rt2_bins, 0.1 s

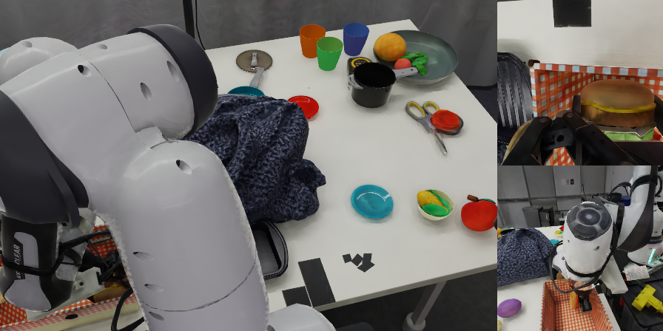R 359 172 53, -2 -36 -93, 0 93 -36, 68. Camera -175 33 965, 64 -17 -75, -25 -97 0

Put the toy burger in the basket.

0 128 128 127 128 128 128 174
